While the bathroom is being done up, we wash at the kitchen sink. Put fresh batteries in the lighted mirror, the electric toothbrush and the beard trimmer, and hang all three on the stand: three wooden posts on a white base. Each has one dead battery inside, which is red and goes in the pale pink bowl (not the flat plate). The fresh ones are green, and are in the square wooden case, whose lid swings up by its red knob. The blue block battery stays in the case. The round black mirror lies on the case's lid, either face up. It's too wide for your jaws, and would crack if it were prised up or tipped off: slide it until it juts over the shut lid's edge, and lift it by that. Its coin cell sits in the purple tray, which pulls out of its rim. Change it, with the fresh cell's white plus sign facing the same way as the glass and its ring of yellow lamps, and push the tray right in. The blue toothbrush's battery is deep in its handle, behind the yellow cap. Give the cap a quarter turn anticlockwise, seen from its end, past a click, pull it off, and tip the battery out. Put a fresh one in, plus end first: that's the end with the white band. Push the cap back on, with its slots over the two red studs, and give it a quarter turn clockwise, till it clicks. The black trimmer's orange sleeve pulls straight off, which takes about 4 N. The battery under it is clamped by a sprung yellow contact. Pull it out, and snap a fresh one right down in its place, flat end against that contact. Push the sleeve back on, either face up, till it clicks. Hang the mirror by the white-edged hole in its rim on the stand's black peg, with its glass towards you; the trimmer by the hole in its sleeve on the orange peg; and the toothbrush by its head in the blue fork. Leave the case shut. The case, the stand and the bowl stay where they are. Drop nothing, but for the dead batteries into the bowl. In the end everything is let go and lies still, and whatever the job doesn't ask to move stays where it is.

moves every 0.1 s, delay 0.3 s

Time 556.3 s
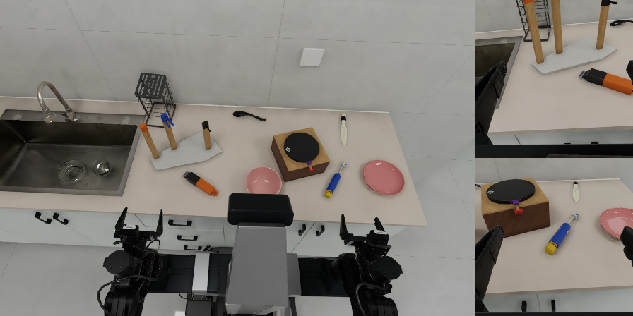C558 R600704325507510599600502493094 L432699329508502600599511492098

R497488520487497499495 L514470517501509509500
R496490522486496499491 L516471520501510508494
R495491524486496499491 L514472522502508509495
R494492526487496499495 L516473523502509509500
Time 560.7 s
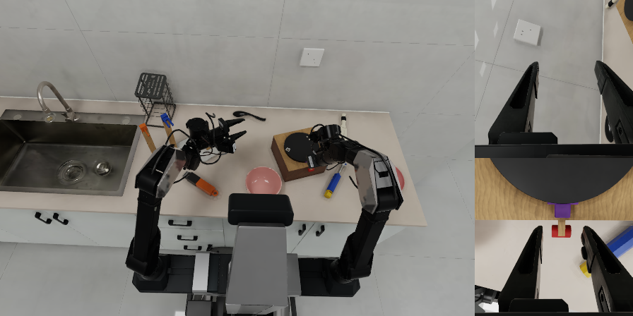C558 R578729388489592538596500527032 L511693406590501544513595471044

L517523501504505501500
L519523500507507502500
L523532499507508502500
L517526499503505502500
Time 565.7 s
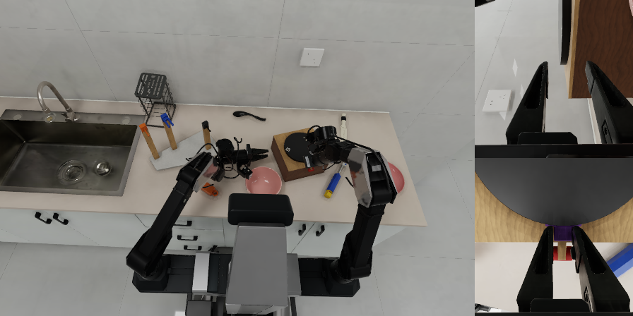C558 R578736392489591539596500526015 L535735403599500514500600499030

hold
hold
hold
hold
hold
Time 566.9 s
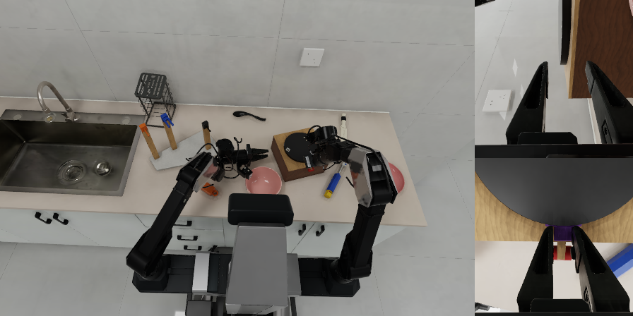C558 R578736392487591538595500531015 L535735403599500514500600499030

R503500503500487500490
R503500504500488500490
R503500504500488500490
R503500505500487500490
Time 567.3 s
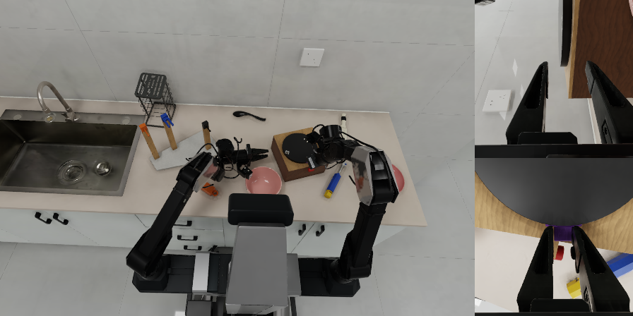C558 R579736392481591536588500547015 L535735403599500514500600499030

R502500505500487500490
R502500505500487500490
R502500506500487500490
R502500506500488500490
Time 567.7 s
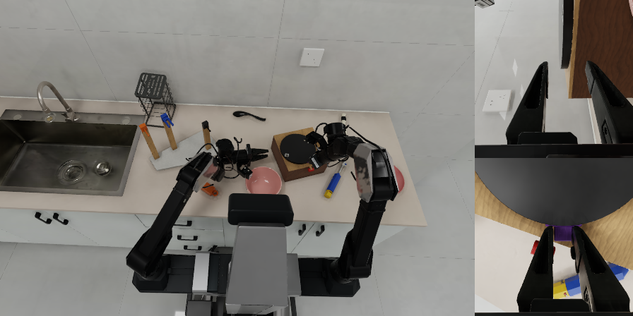C558 R580736393475592531578501562015 L535735403599500514500600499030

R501501506500488501490
R500500507501487501490
R500500507501487500490
R500500508501487500490
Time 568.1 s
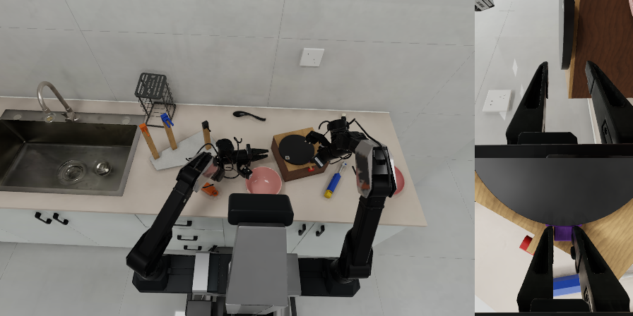C558 R581736395469592526566501575015 L535735403599500514500600499030

R499501508500487500490
R499502508500487500490
R499501508501488500490
R499501508501489501490
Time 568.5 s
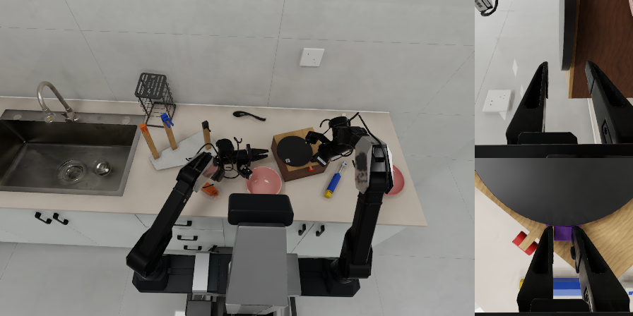C558 R581736396465592519551501586015 L535735403599500514500600499030

R499501507501491501490
R499501506501494500490
R499500505501497500490
R500500504
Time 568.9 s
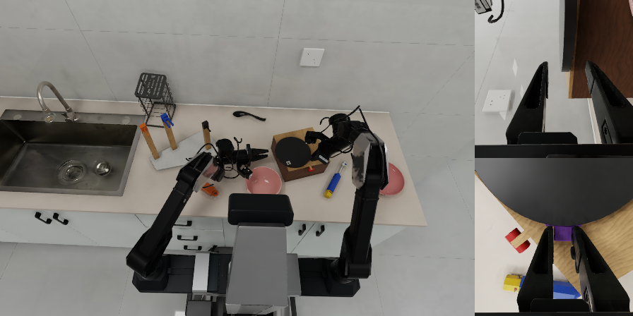C558 R581736398462591514537502593015 L535735403599500514500600499030

R500501503501499500515
R500500503501499500515
R500500503501499500512
R500498502
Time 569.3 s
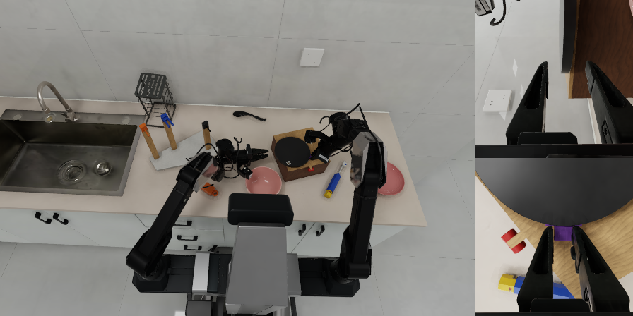C558 R581736398461591513536502593017 L535735403599500514500600499030

R500497501
R500498501
R500498501
R502494500
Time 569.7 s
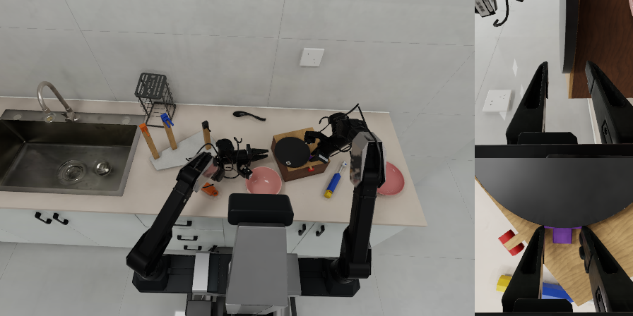C558 R581737399461591512535502594029 L535735403599500514500600499030

R503490499501500500500
R504487496502503501500
R505486494503506502500
R505489490504511503500
R503494489505515505500
R500497485506516506505
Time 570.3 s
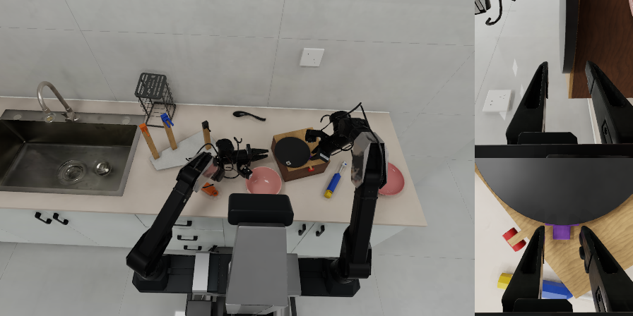C558 R581733398460590516537500593029 L535735403599500514500600499030

R500498484507517506505
R499498483507517506505
R499499484507516506500
R499501484507516506500
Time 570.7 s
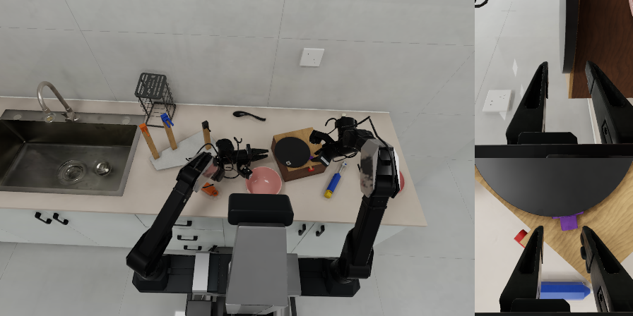C558 R581731394459585533558496582033 L535735403599500514500600499030

R500502484507517506500
R499504483506517506500
R499505484506516506500
R498506484506515505506
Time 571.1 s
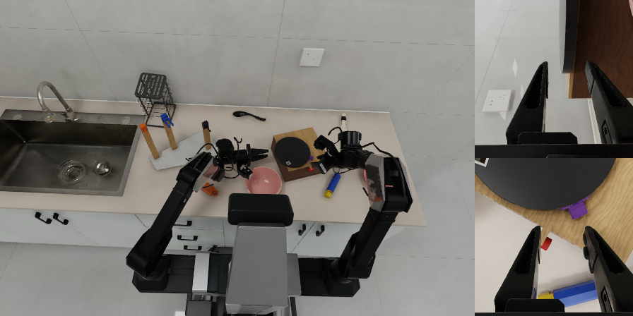C558 R582731390462577551576495564035 L535735403599500514500600499030

R499506485506514505506
R498505488504510503500
R499505491503508503500
R499504492503508503500
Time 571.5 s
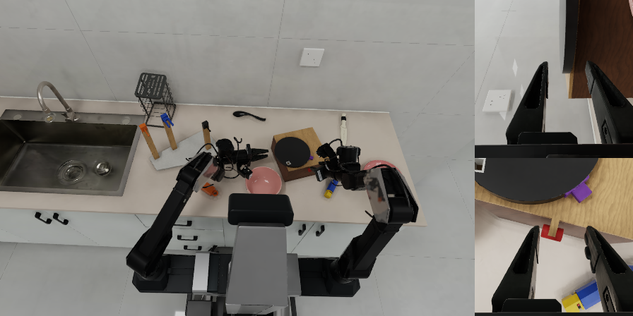C558 R581733385469569566589497545040 L535735403599500514500600499030

R500505491503509503500
R499504492502507502500
R499504493501505502500
R499504495501505502500
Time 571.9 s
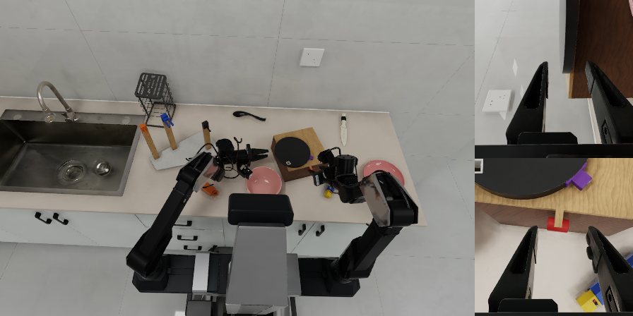C558 R581734382475564573594498533040 L535735403599500514500600499030

R500503496500504501500
R499503497
R500502499
R500502499
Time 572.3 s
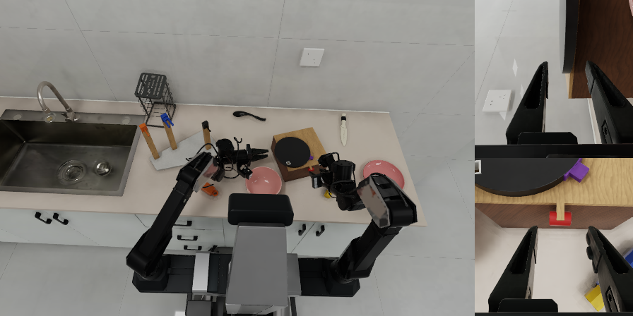C558 R581735381478562576596500528040 L535735403599500514500600499030

R501502499
R501502499
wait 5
R499501502 L504501500
R499502505 L507502501
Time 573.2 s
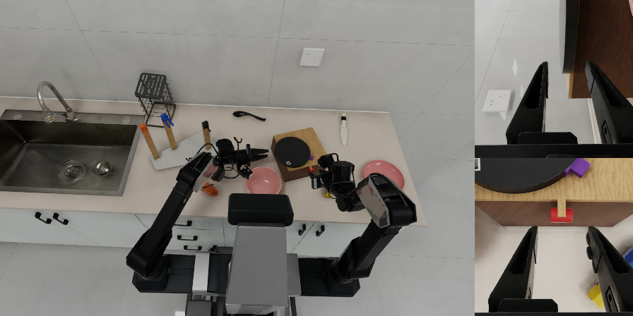C558 R581735380479562575596500527040 L535735403599500514500600499030

R497506509 L515504501
R496509512 L520506501500501500500
R496507509 L515505500
R497507508 L512504501
R497507509 L511502502
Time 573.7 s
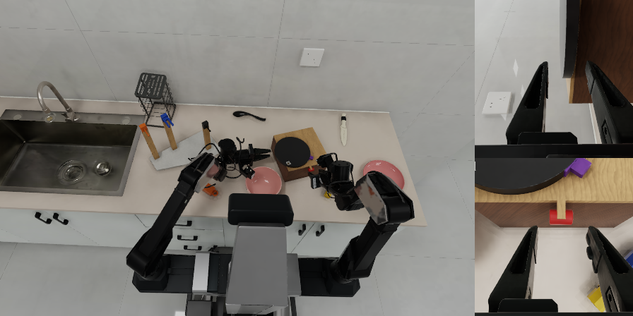C558 R580738383479563575596500527040 L540735403599500513500600500030

R497507510 L512502502
R497505506 L509502500
R498502504 L507502501
R498501504 L507502502
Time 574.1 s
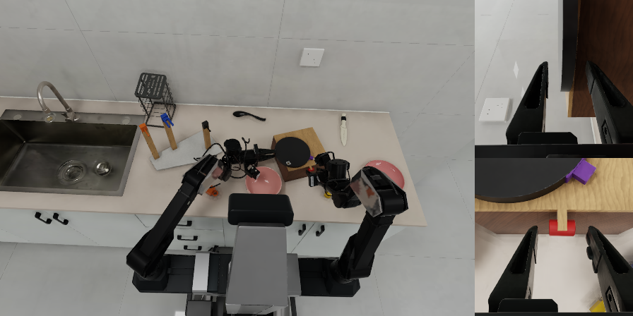C558 R580741385479563575596500527040 L544736403599500513500600500030

R498501504502500500500 L508502502
R498501504 L508502501
R498501502500500500460 L506502501
R499500500500500500460 L506502501
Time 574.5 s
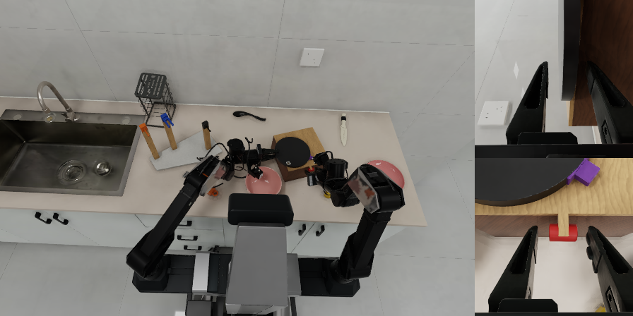C558 R579741387479562576596500526040 L547736404599500513500600500030

R499499500500499500473 L504502501500500501469
R500499501500500500479 L502502500500501501469
R500499501500500500479 L500502501500500500483
R500500500500499500479 L500501501500500500489
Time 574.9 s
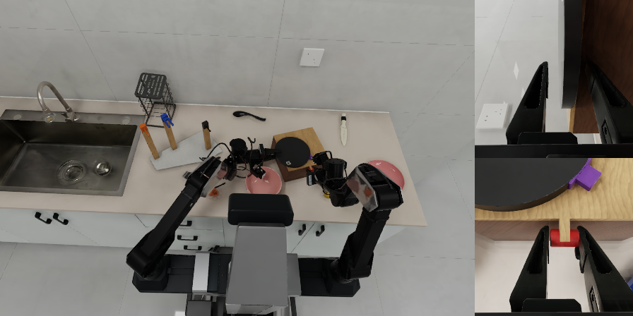C558 R579742387479562576596500526022 L549736404599500513500600500016

L500502501500500500489
L500501501500500500489
hold
hold
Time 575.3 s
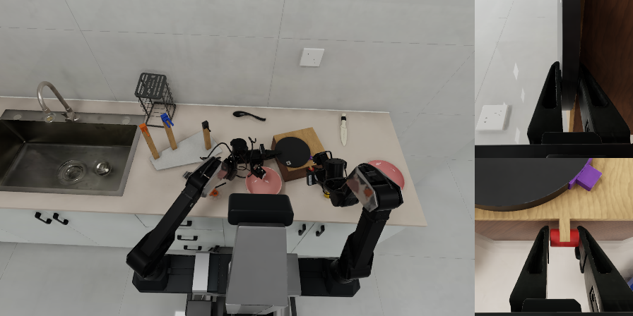C558 R579742387479562576596500526022 L549736404599500512500600500011

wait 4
L499498500
L499494500
L496489501
L492483502
L480479504
L469476506
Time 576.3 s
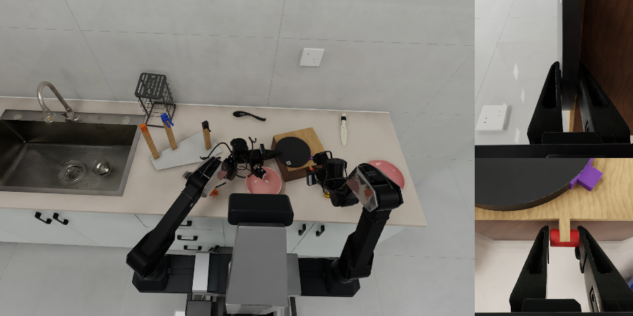C558 R579742387479562575596500527022 L549736404599501512499600500011

L462476508502498498490
L460478509502498498490
L468482506
L472484506499498500490
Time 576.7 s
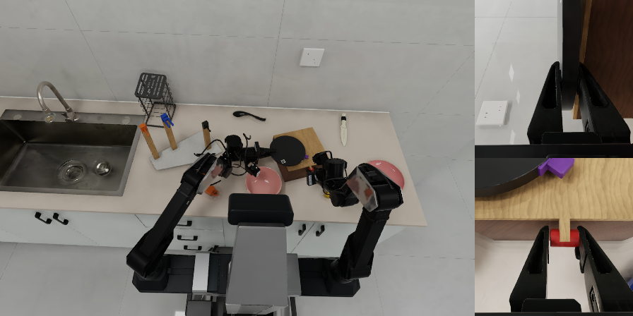C558 R579742387479562575596500527022 L540732405599502512498600498011

L472483506495498501490
L477481506490497502490
L482481508487495503490
L486482504486494503490
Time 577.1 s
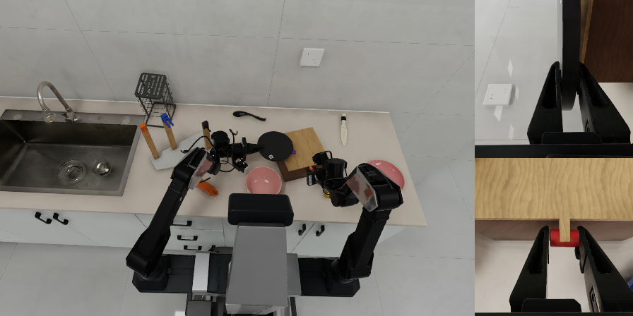C558 R579742387479562575596500527022 L528730407599504513497600493011

L487482502485494503490
L487483499485494504490
L485485499485494504490
L484483497485494503490
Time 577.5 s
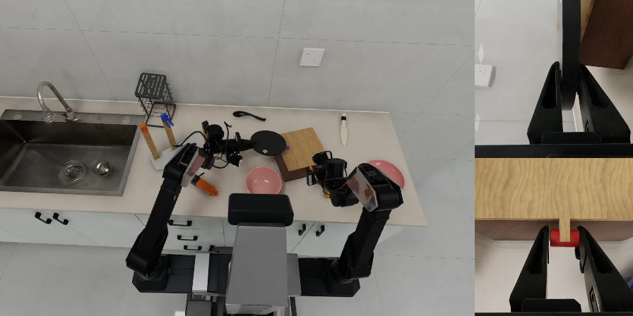C558 R579742387479562575596500527022 L522727409597514518492595470011

L483485496485494504490
R500493500 L483485494486494504490
R500486500502500501490 L483485492485493504490
R499472501504500501490 L483485490486493503490
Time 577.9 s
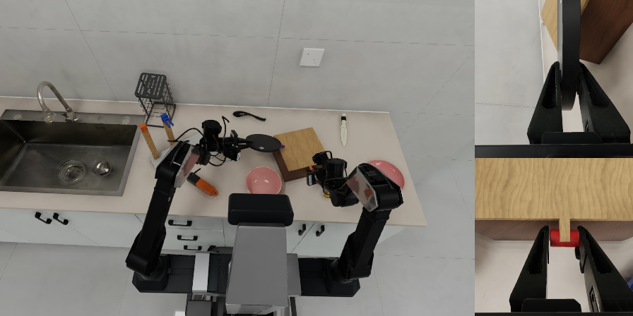C558 R579742387479562575596500527022 L517725408594526521489584447011

R498463503504500501490 L483486489487494503490
R499468503504500501490 L487488492492496502490
R498468507505501502490 L488488492493496502490
R498465510504501501490 L487489489490495503490
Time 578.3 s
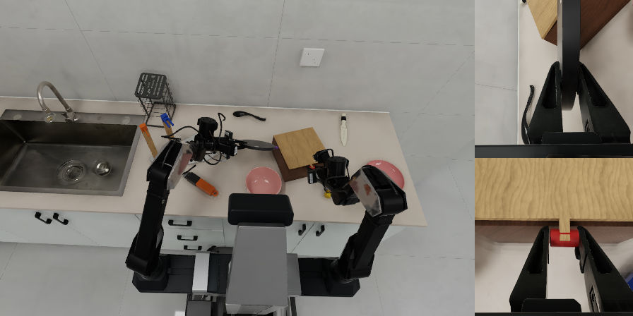C558 R579735388479561576596500527022 L510723404590538522489569428011

R498466510504501501490 L488489490491496502490
R496462514506501502490 L487488489492496502490
R495462517506501502490 L485489487490495503490
R495465517506501502490 L486488487491495502490
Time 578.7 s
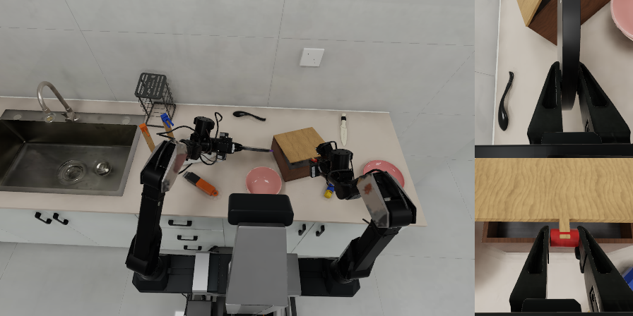C558 R578724390478558578596500527022 L506722400587545521490557418011

R494466521506501502490 L486488486491495502490
R494468523505501501490 L485490483490494503490
R494472522505501501490 L487490485492495503490
R493475524505501502490 L487489484492496502490
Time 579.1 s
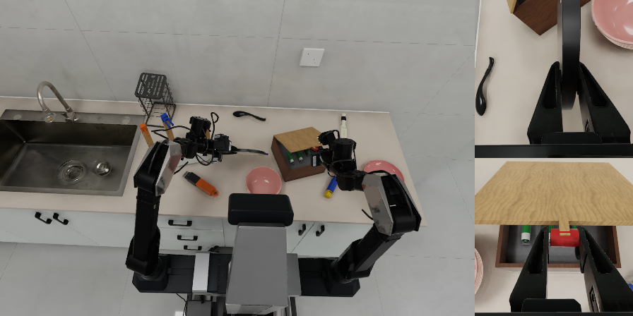C558 R577713396477554581596500527022 L501721395583552519494543410011

R492475527505501502490 L485490481490495503490
R493477526504501501490 L485490483491495503490
R493481527504501501490 L486489482491495502490
R492481531504501502490 L485490479490494503490
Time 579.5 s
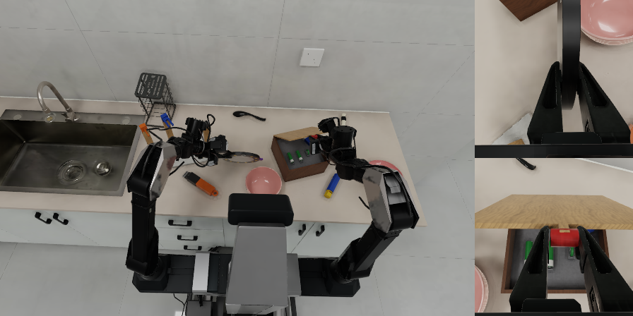C558 R574703405476549584596500527022 L495720388578560516498528404011

R492483528504501501490 L486491481492495503490
R492486530504501501490 L487490481492496503490
R491488534504501501490 L486491479491495503490
R492489531504501502490 L487491481492495502490
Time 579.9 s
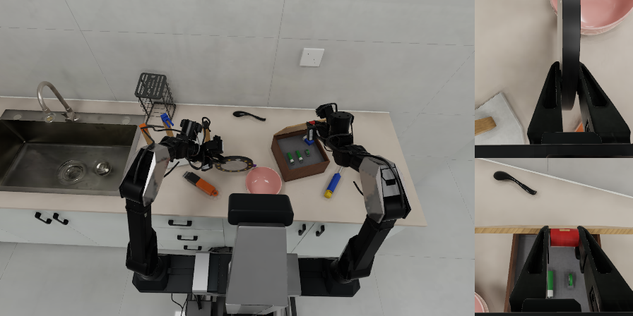C558 R571696415476545586596500527022 L490718380574566512504513401011

R493493528504501501490 L491491487496497501490
R494496525503501501490 L494494492498498501490
R494496523503501501490 L496495493498498501490
R496498517 L497495495
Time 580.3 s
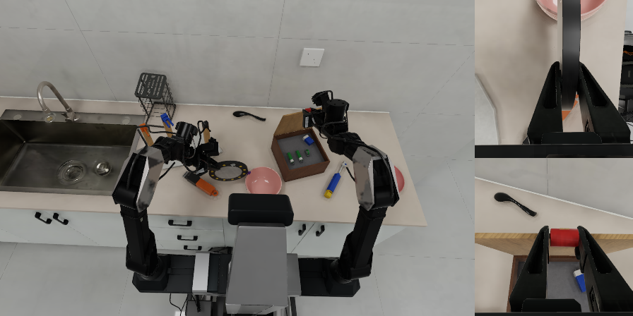C558 R568692426475540588596500527022 L485716374571570508509502400011

R497499514 L498495497
R498499513502501501490 L499496499
R498499512 L499496500
R498500510 L499496500
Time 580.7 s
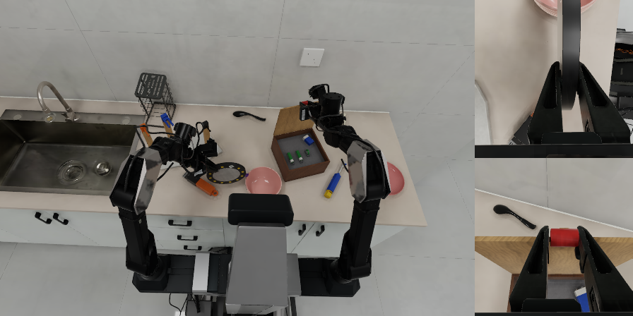C558 R566691433475538589596500527022 L484716372570572507510499401011

R498500509 L499496500
R500500506 L500497500
R500500506
R499500507501501501490
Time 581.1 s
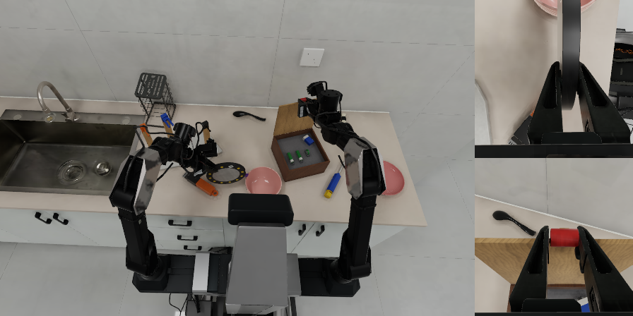C558 R565691436475536590596500527022 L484716372570571507510500401011

R499500506
R500500504501501500521
R501500502501501500521
R501500501500501500517
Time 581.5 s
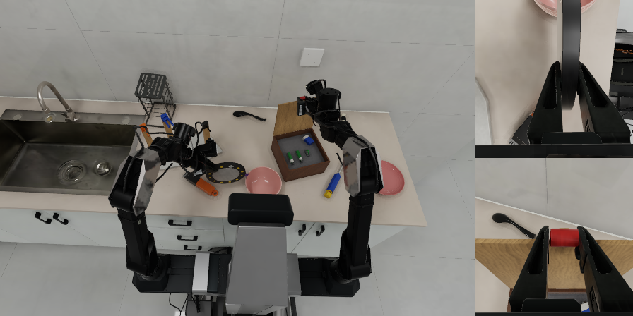C558 R565691438475536590596500527022 L484715372570571507510500401011

hold
hold
hold
hold
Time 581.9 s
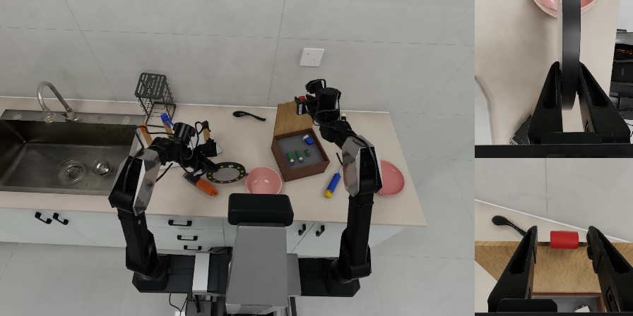C558 R565691439474535590596500527041 L484715372570571507510500401011

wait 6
R502497493
R505494486
R500494475499497498500
R494495469498493496500
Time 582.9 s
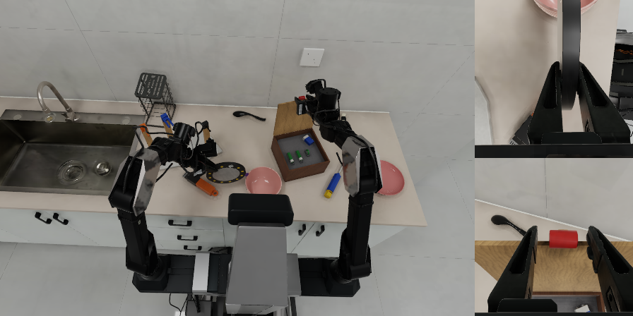C558 R565691438475536590596500527041 L484715372570571507510500401011

R483503469496488493500
R475510472494486490500
R482508483496491494500
R482509483496490494500
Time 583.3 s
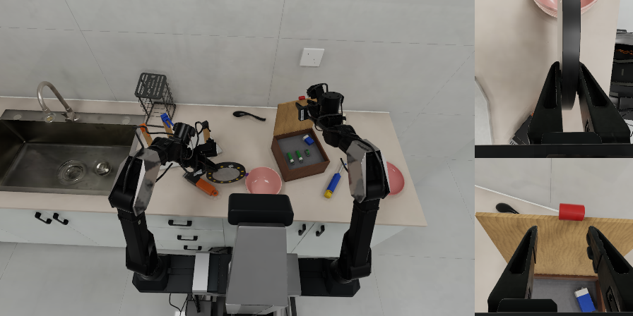C558 R563691429470540586594495534041 L484715372570571507510500401011

R479512479495486492500
R485508484496490494500
R483507482496490495495
R480510477496486493495
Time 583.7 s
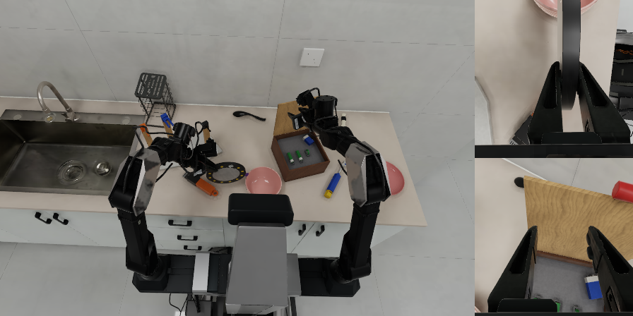C558 R555696421462551577586489549041 L484715372570571507510500401011

R484507482497489495500
R485507480496489495500
R483510474495486493500
R486506481497490495500
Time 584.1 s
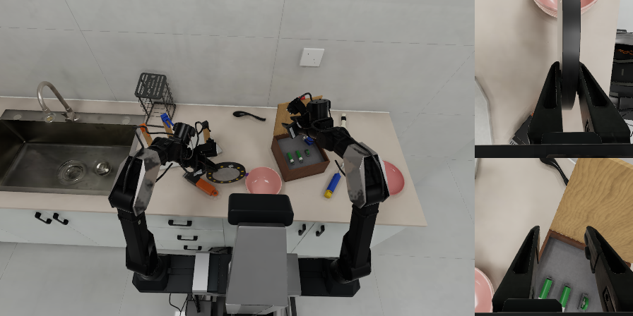C558 R549700414456558568577486562037 L484715372570571507510500401011

R484506479497488496500
R482509474496485494500
R487507481497489496500
R483509483497488496494
